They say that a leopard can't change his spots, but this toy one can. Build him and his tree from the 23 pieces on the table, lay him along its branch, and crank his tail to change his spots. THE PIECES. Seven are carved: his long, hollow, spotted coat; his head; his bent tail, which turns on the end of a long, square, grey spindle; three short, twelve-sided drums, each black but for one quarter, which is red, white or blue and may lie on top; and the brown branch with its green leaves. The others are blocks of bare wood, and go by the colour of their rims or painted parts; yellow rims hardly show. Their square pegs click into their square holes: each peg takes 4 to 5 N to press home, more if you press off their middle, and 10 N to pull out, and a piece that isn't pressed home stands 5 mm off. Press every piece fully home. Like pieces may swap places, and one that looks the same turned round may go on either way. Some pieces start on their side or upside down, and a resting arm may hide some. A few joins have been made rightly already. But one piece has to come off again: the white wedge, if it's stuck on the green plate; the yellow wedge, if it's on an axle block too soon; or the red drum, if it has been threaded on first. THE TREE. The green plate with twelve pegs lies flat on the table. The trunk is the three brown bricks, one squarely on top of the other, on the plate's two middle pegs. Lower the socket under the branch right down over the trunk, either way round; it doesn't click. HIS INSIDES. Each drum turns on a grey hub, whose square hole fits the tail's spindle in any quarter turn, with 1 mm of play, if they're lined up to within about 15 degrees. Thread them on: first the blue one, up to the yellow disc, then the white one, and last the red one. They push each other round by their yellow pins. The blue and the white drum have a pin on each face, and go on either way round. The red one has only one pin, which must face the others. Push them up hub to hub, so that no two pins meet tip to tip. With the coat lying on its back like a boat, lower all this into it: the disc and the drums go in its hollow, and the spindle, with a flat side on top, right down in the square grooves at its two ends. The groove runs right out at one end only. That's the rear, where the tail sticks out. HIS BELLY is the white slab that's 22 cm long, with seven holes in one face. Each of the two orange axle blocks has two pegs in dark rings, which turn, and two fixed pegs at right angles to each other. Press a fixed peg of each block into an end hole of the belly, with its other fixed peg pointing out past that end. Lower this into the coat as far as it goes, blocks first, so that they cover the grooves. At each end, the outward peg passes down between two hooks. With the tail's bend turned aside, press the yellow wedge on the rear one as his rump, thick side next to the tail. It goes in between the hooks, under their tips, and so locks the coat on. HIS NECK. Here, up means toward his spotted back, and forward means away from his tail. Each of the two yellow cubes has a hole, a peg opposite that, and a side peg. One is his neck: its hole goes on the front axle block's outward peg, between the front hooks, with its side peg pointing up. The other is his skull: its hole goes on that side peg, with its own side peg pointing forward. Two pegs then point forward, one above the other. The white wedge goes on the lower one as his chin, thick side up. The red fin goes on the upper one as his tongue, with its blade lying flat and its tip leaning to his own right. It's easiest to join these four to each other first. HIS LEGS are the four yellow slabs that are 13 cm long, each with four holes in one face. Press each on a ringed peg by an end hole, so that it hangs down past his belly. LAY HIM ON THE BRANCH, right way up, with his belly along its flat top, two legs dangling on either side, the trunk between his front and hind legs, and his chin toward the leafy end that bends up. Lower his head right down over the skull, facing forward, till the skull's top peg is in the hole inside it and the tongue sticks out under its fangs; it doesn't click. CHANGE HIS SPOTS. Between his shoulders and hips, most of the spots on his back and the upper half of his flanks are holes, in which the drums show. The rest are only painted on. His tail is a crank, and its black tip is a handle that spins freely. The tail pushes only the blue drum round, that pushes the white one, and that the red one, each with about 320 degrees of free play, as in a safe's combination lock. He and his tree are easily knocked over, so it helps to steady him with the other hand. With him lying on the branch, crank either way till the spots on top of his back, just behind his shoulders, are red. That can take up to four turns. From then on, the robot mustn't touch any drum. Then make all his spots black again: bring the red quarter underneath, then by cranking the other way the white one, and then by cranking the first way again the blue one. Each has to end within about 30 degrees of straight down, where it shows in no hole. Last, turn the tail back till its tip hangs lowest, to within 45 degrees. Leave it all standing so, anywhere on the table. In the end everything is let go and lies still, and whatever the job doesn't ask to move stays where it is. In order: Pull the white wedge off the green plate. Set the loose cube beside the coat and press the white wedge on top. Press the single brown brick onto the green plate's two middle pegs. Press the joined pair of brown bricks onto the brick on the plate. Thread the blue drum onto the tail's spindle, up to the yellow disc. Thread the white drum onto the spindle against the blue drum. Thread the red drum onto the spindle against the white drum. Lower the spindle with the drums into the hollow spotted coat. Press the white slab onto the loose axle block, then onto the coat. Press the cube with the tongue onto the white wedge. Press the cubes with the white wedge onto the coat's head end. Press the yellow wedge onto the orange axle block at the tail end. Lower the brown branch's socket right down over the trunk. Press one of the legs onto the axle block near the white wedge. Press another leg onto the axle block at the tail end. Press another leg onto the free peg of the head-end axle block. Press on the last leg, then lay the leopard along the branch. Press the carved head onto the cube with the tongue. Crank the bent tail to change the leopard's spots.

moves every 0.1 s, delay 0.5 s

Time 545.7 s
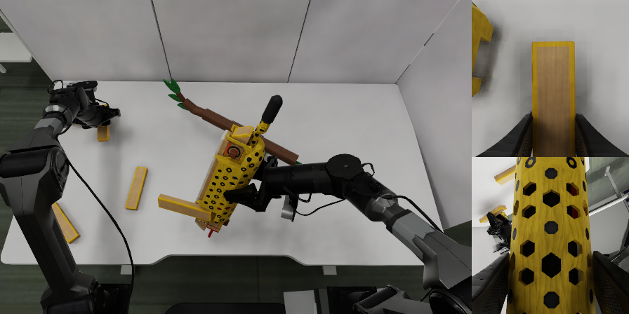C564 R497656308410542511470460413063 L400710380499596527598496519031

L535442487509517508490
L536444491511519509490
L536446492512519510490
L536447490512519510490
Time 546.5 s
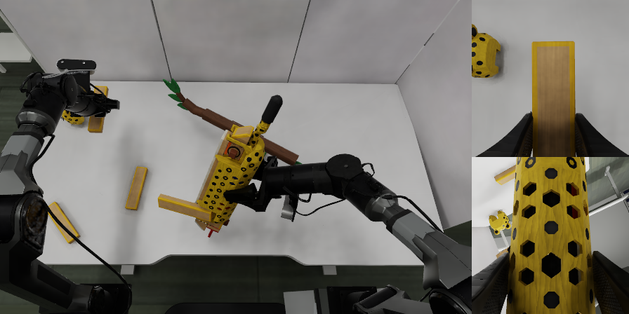C564 R497656308410542511470460413063 L414670366497592538600503501031

L534458479512519511490
L533463477511520511490
L533467476510520511490
L531471475510520512490
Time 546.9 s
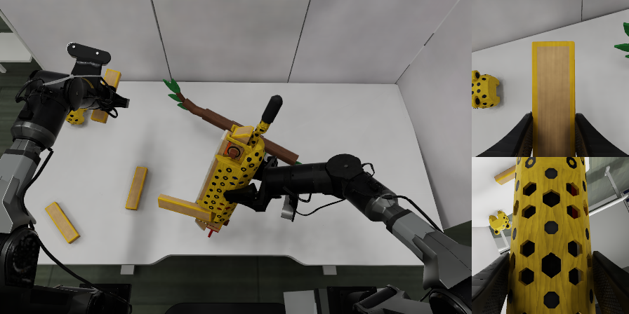C564 R497656308410542511470460413063 L428650363498585553597515479031

L531474474509520512490
L529477474509520512490
L528478473509520512490
L527479472510519512490
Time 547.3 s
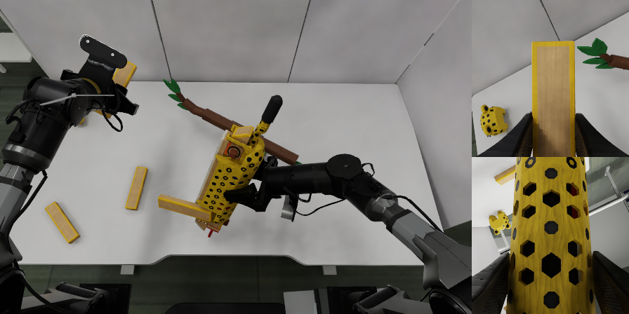C564 R497656308410542511470460413063 L439636357503577564588528461031

L525479471511519512490
L523479471511519511490
L521479471511519511490
L520480470512519511490
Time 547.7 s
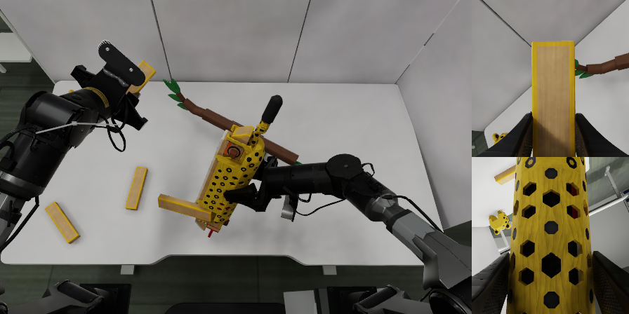C564 R497656308410542511470460413063 L450627349510571570572543446031

L519481469512519511490
L518485470512519511490
L518487471512519511490
L518492473512519512490
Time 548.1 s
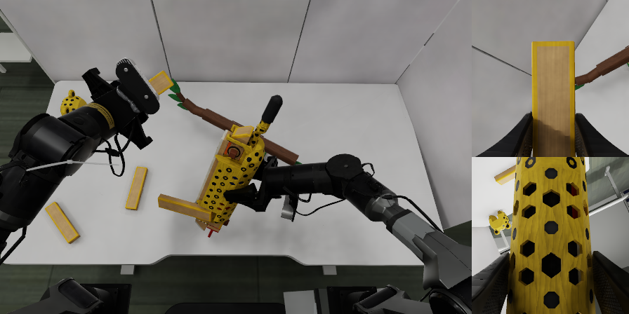C564 R497656308410542511470460413063 L458621340517566574556555438031

L519494474511519512490
L520497475511519512490
L520499476511519512490
L521503478511518513490
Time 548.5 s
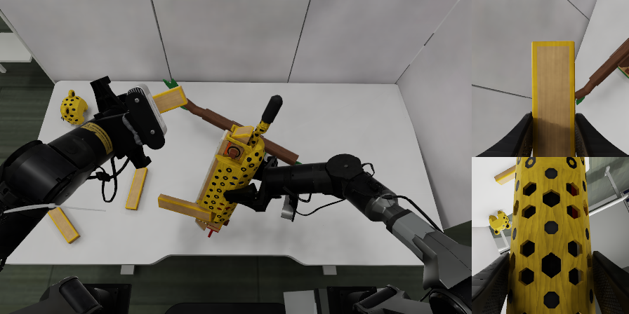C564 R497656308410542511470460413063 L466614329528558576532569435031

L522505479511518513490
L523508480511518513490
L523511480511518513490
L524512481511518513490
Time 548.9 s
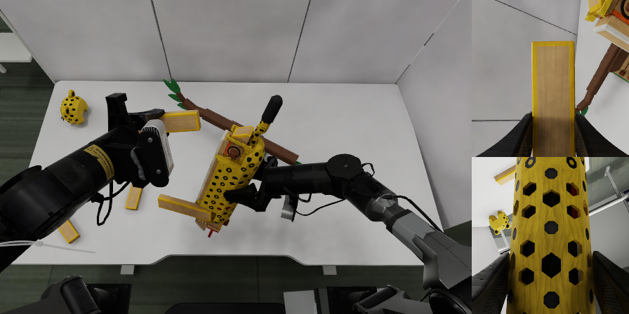C564 R497656308410542511470460413063 L472613320538555575508579439031

L522512482510517512490
L516508488508513508490
L512507498506508504490
L510507506504505502490
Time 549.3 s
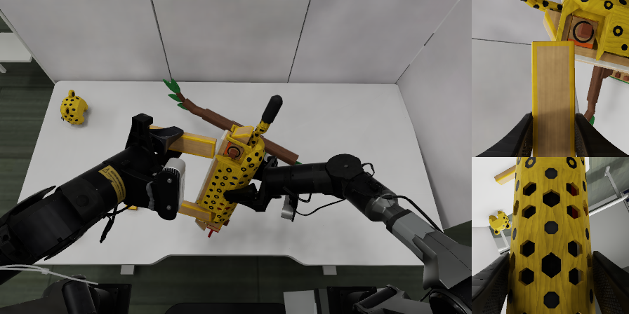C564 R497656308410542511470460413063 L479616313544554572484584447031

L510507510503503501490
L509508509
L508507507
L506507506
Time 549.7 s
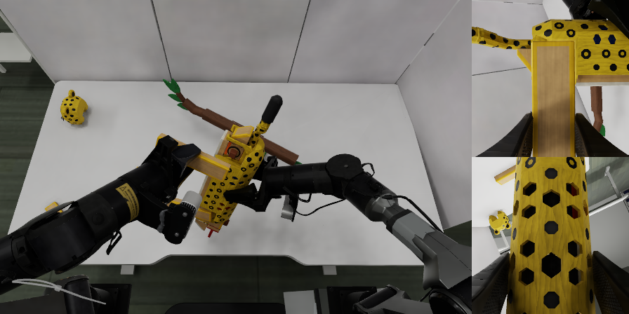C564 R497656308410542511470460413063 L485619308549553569466585459031

L506506506
L506506507
L506506507
L505505504
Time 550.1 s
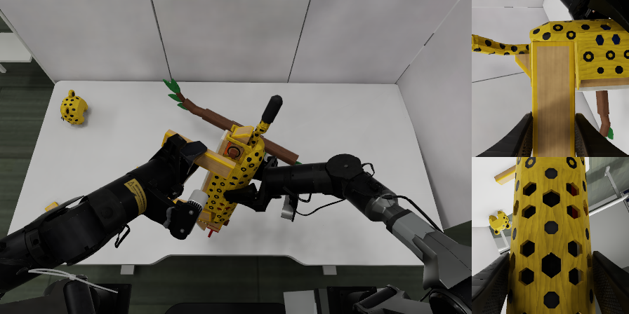C564 R497656308410542511470460413063 L487621310550552569463585462031

L505504502
L504503500
L504503500
L503503500
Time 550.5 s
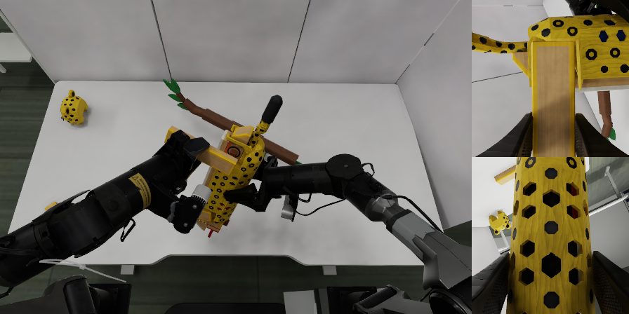C564 R497656308410542511470460413063 L488622313550552569463585463031

L503503500
L503503500
L503502500
L503502499
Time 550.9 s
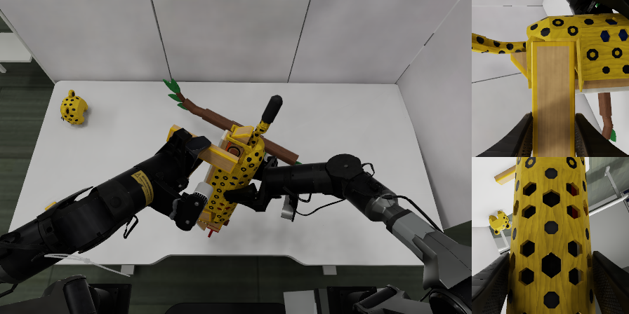C564 R497656308410542511470460413063 L488623314550552569463585463031

L503502499
L502502500
L502502500
L502501500
L502501499
L502502499
L502502500
L502502500
L502501500
L502501500
L502501500
L502501500
L502501500
L502501500
L502501500
L502501500
L502501499
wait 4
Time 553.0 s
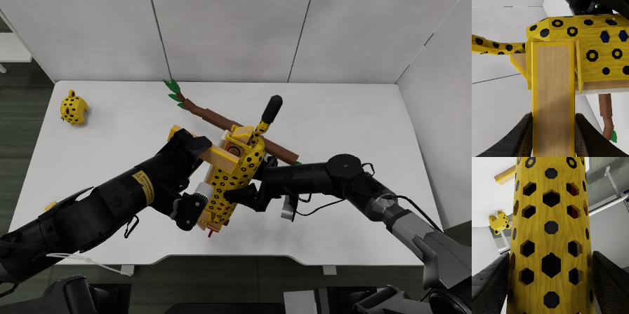C564 R497656308410542511470460413063 L489623314551552569463585463031

R498498498499499502490
R496496495497498503490
R496495494497498503490
R497495494498499502490
R497495495
R498495496
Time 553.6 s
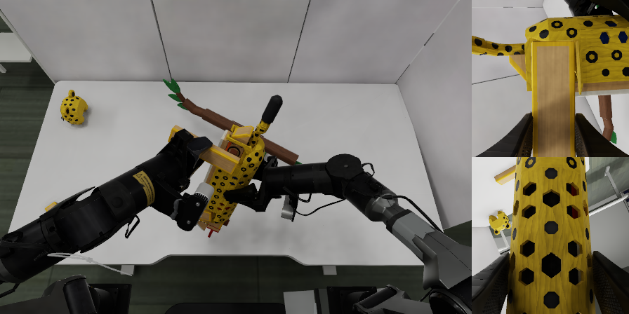C564 R497656308410542511470460413063 L489623314551552569463585463031

R499494496
R499494497
R500495498
R500496500
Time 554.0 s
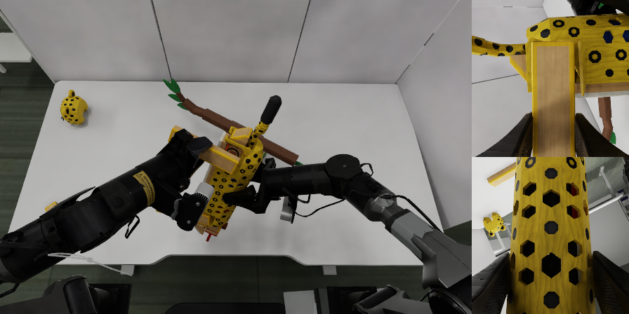C564 R496655306409541508473457414063 L489623314551552569464585462031

R501497501
R501497501
R501497501
R501497501
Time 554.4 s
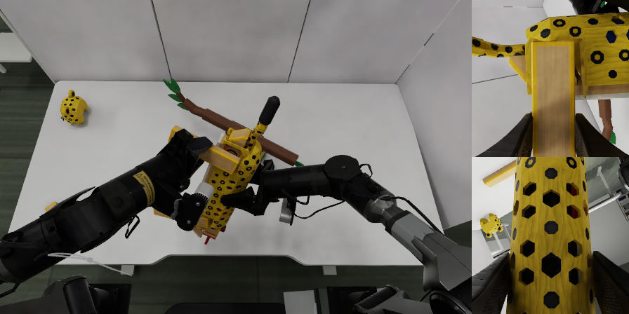C564 R496655305409540507474457414063 L489623314551552569464585463031

R501497501
R501498501
hold
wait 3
R501500500
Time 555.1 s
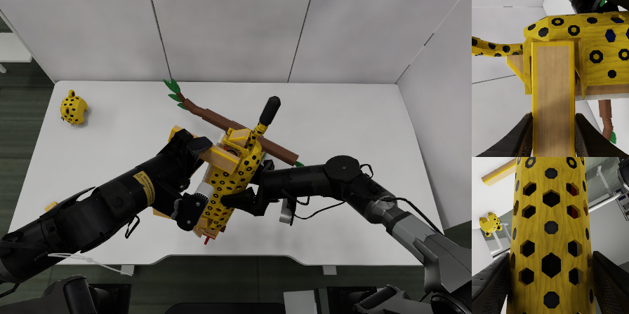C564 R496654305409540508474457414063 L489623314551552569463585463031

hold
R501499499
R500499498
R500499497
R500500497
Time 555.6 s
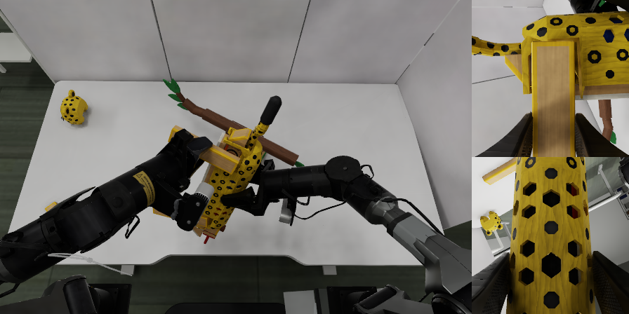C564 R496654305409540508473457414063 L489623314551552569463585463031

R499500497
R499500497
R499499497
R499499498
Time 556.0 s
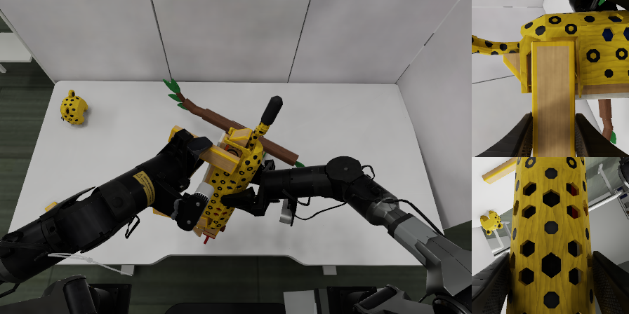C564 R496653305409540509473457414063 L489623314551552569463585463031

R499499497
R499499497
R500500498
R500500499
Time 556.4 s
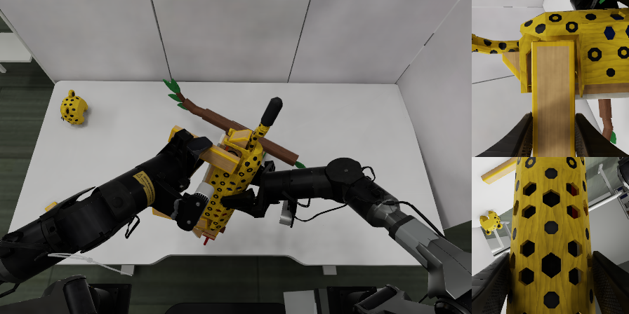C564 R496653304409540509473457414063 L489623314551552569463585463031

hold
hold
R497495493502496501490 L498506503500499503490
R495490486504493502490 L497512506499498505490
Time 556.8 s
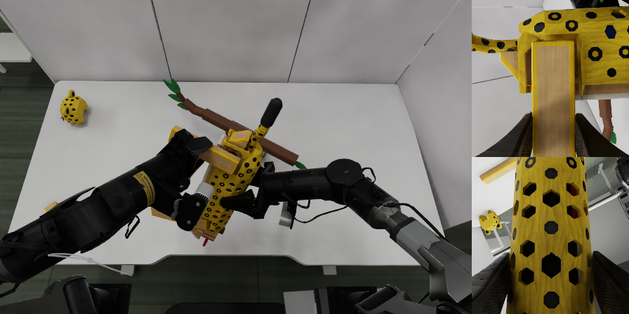C564 R495653304409540509473457414063 L489623314551552569463585463031

R495488484505493502490 L496513506499498505490
R494487483505492502490 L496514506499498506490
R494486481506491503490 L497515505498498506490
R493485480507490503490 L496516505498498506490
R494485481507490503490 L496516505498498506490
R494485481508490503490 L495516505498498506490
R494485481508489503490 L495515505498498506490
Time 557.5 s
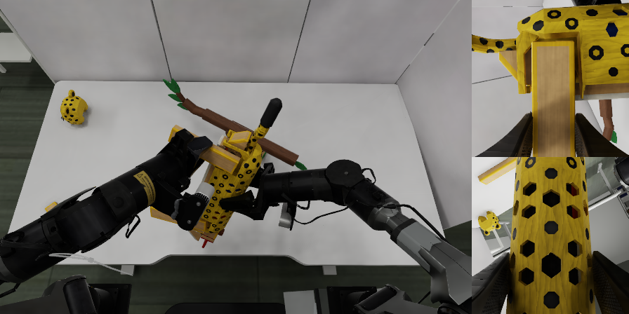C564 R495652303409540509473456414063 L489624314551552569463585463031

R494485481508489503490 L495515504498498506490
R495489485506491503490 L496509502499499504490
R497492489505493502490 L497504501499499502490
R497494491504494502490 L498502500500500501490
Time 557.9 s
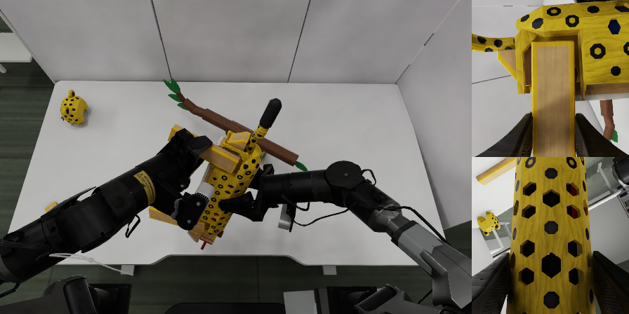C564 R495652302409540509473455415063 L489623314550552569463585464031

R497494491504494502490 L499504500
R498496493504495501490 L499503500499500501490
R499497496503496501490 L500502500
R499499498502498501490 L500500499499500500490
R500500499 L500499499500501499490
R500501500502499500490 L500497498
R501502502501500499490 L500496498
L500496498
L500496499
L500496499
L500496499
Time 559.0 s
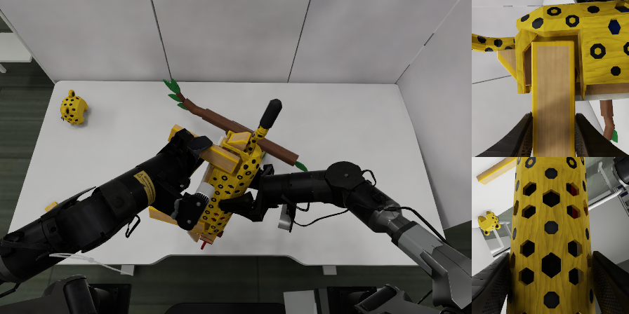C564 R495652302409539509473456415063 L489623314551552569463585464031

L500496499
L500496498
L500496499
L500496499
L500496499
L500496499
L500496499
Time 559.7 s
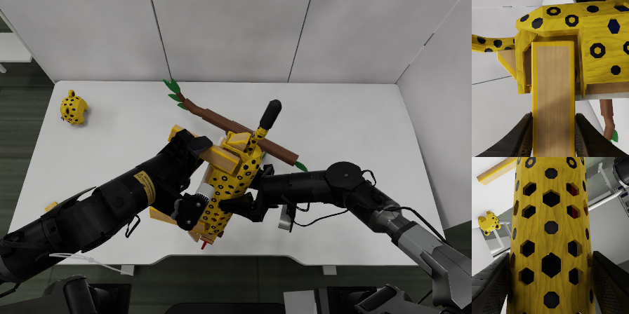C564 R495652302409540509473456414063 L489624314551552569462585464031

L500496499
L501496499
L501496499
L501497499
L501498499
L501498499
L501498499
L501498499
L501498499
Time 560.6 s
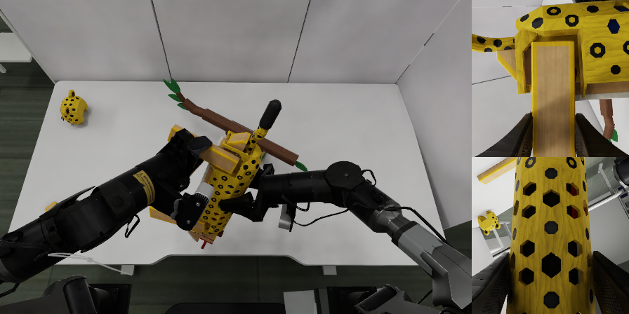C564 R495652302409540509473457414063 L489623314550552569462585464031

L501498499
L501498499
L501498499
L501498499
L501498499
L501498499500500498531
L500498500500500498531
L500499500500500499525
L498502502500499501505
R500498499 L497503503
L497504503
L497504503
L488500493498499503500
L479495483497499505500
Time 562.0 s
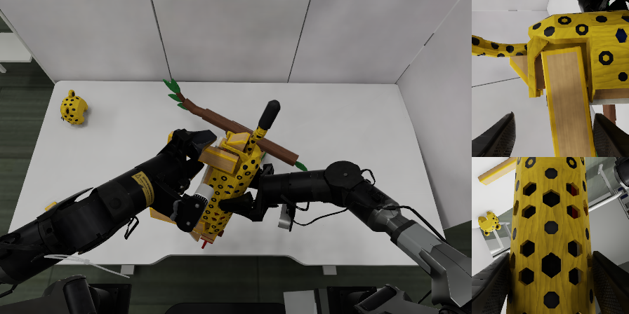C564 R495652302409540509473457414063 L490622313553550568464586464061

L468488485496495500500
L462484492495491495500
L470490499495491495500
R500498501504498500490 L470489502495489492500
R501496503509496500490 L466487505494487489500
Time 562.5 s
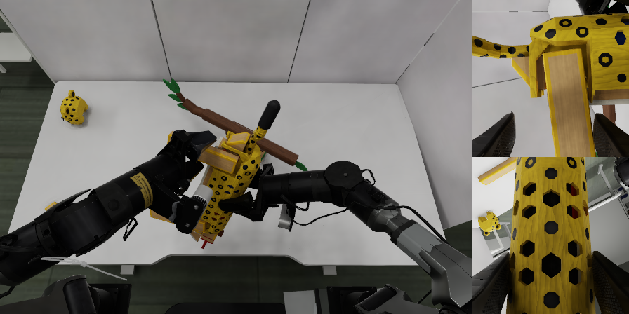C564 R495652302409540509473457414063 L489621311554550568465586464061

R500497503509496500490 L472492505495489492500
R501495505513494499490 L471490503495489490500
R501494506516492499490 L468490502495488489500
R502494508520489498490 L465491503493485486500
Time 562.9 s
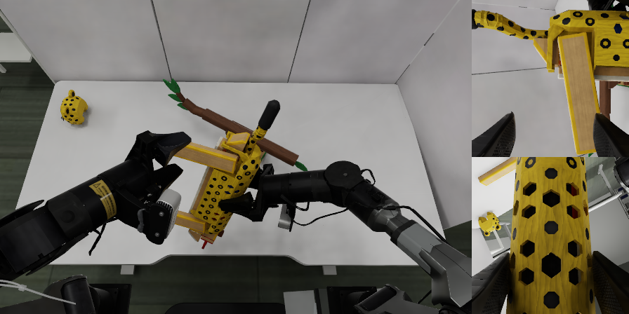C564 R495652302409540509473457414063 L480613307554548569474587459061

R503495508522488498490 L465493504491484485500
R503496508522488497490 L470502507489484486505
R503496509522488497490 L473508508487484487505
R503496509522488497490 L479516510486483488500
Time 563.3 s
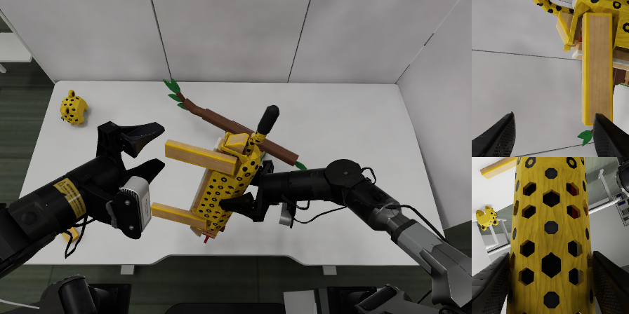C564 R495652303409540509475464410063 L473608308554544572488588454061

R504497510522489497490 L483522512485483489500
R505498509523489497490 L484529516483482491500
R505498509523489497490 L485537519482482494500
R504499507523489497490 L486542521480482495500
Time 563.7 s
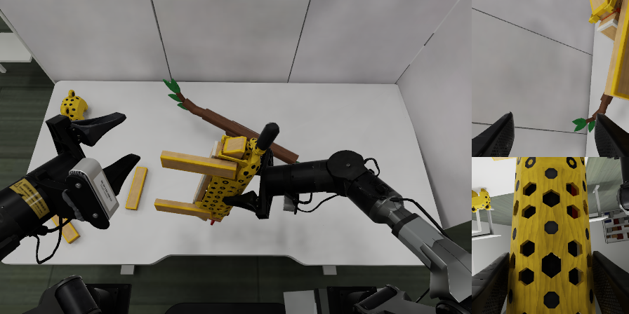C564 R496649306409541508486489402063 L461602309549539578516584447064

R504499506523489497490 L488546521479482495500
R504500505523489497490 L487547521479482495500
R504500505523489497490 L486547520480482494500
R503500504523489497490 L485548519480482494500
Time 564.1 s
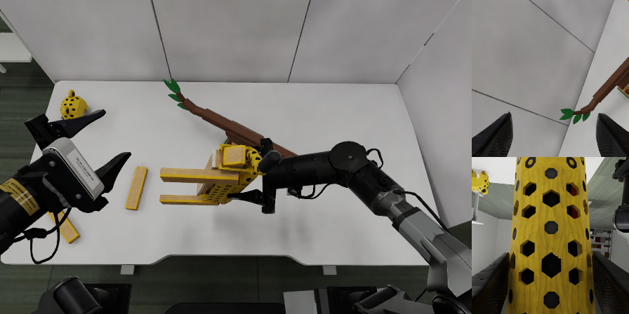C564 R497648308410543507498514401063 L456604311543541580539571442065

R503499504523489497490 L485549517480482494500
R504499504523489497490 L484550517480482495500
R504498504524490497490 L483551516480482495500
R504497504524490498490 L483553515479482496500
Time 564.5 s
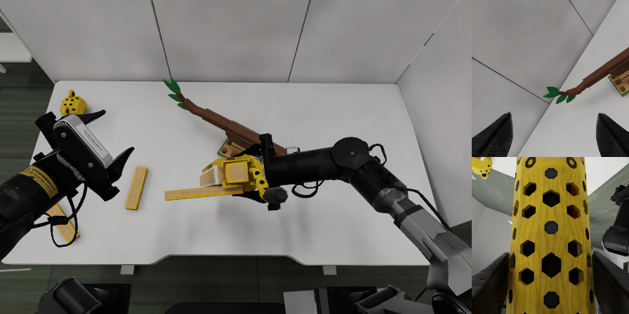C564 R498647309411544507509534407063 L453612317535551579554558439065

R504496504524490498490 L483555513479483497500
R504496505518493498490 L486543509484488499500
R504497505517494498490 L486546506484489500500
R504496505517493498490 L486548505483488500500
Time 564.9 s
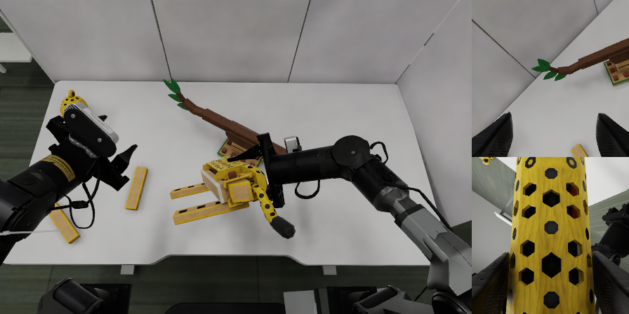C564 R499648310412546507523557421063 L449625323525563573572539442065

R504496505516494498490 L487545504484489500500
R504495505517493498490 L486548503483489501500
R504495505518493498490 L485551502482490501500
R503495505517493499490 L485549500482490501500
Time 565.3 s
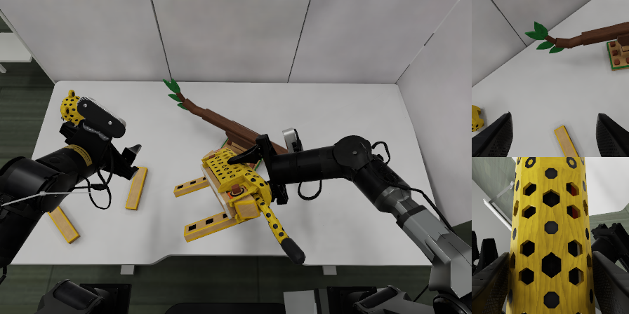C564 R500648310412547507533571438063 L446638328518575564582525449065

R503496503518493499490 L485551498482490501500
R503496502519493498490 L484552496481489501500
R503497502517494498490 L485548494483490502500
R503499501518494498490 L484548492482490501500
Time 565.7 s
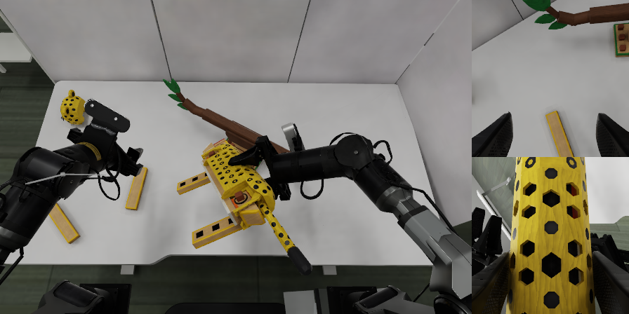C564 R501648311413548508539578452063 L443650330513583555588517455065

R503501500519493498490 L482550490482489501500
R502502500517494498490 L483545490483490501500
R502501501517494498490 L483546487483489501500
R502501501518494498490 L483547485482488501500
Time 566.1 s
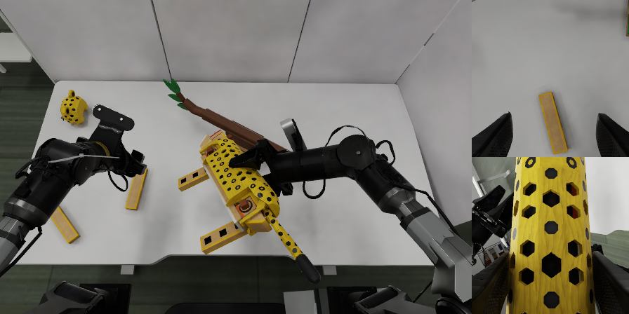C564 R501647311413548508543584467063 L441661330509590544592510461065

R502500501517495498490 L484543485483489501500
R502501500517495498490 L484543485484491501500
R501501500516495498490 L485540486486492501500
R501501501515495498490 L486538486487493501500
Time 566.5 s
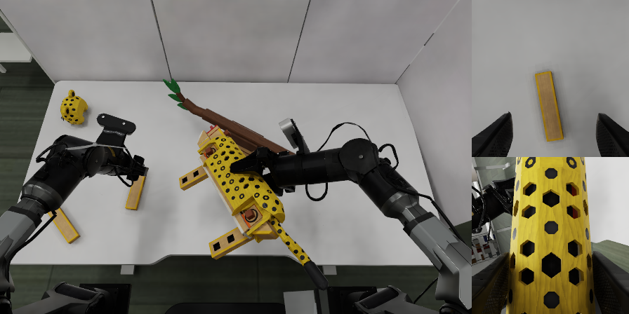C564 R502647309413549509548587487063 L437675329505596529596504471065

R501500501513496498490 L488533487489494501500
R502500502512497499490 L490528490492496501500
R502500502511497499490 L492524492494497501500
R501501502510498499490 L493521493494498501500
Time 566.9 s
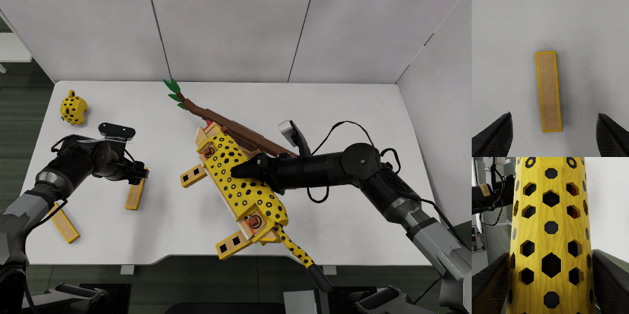C564 R503647309413549510550587505063 L434686327503599516598500482065

R501500502509498499490 L493520493494499502500
R501499502508499499490 L493519493494499502500
R501499502508499499490 L492518493495499502500
R501499502508499499490 L492516493495500502500
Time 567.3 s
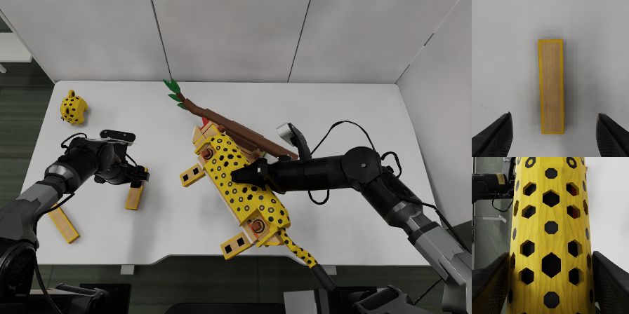C564 R503648308414549511551585517063 L432694326502599510599499487065

R501500502510498499490 L492514491495500502500
R501501502512496498490 L492512490495500502500
R501501502510497498490 L492510489495500502500
R501500503507499499490 L491510489495500502500
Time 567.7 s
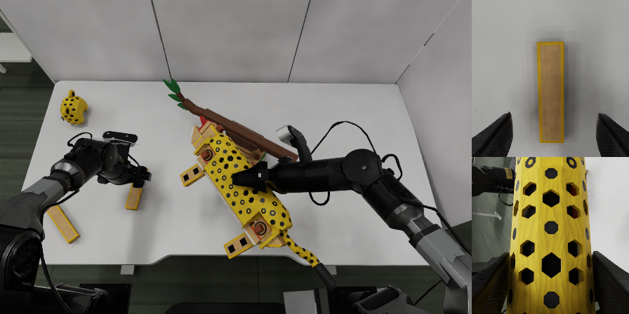C564 R503648307414549512551583524063 L432697327502600509599499488065

R501500503504500500490 L491510488494500502500
R501500503504501500490 L492510488494500502500
R501500503503501500490 L492510488494500502500
R501499504503501500490 L492509488494500502500
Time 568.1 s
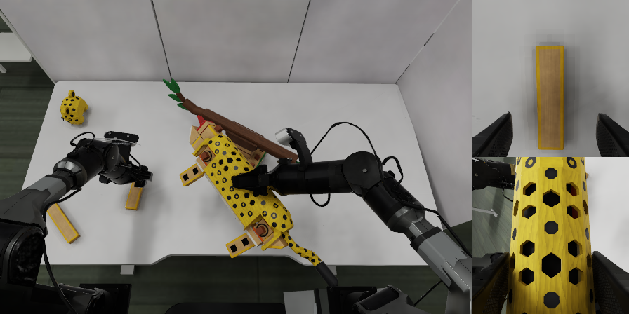C564 R504648307414550512551580533063 L433699328503599510599499488065

R500499504503501500490 L492509488494500502500
R500499504 L492509488494500502500
R500499504 L491509488494500502500
R500499504 L492509488495500502500
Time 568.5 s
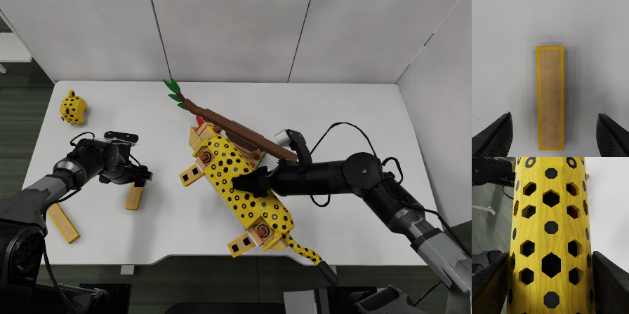C564 R504648307414550512551579535063 L433699328503599510599499488065

R500498504 L493508489495501502500
R500498504 L494507490495501502500
R500499504 L494507491496501501500
R501499504 L494507491496500501500
R501498504 L495506491496501501500
R500498504 L495506492496501502500
